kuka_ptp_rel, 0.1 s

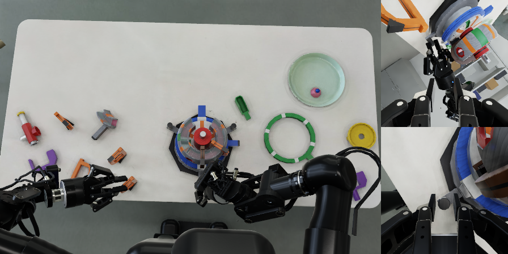R joints 79 -7 -30 102 -73 8 -34, 254 2 47, 23 39 -89, 86 -52 0, 30. L joints -74 67 55 -96 0 -53 -26, 223 222 182, 25 -87 -43, 83 -4 56, 28. Camera 140 29 1358, 21 1 -98, 5 -100 0

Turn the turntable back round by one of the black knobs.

R: GRIP(30.9)
L: PTP_REL {A1 2.07, A2 0.16, A3 0.69, A4 0.36, A5 -1.60, A6 -1.44, A7 -1.32}
L: GRIP(27.3)
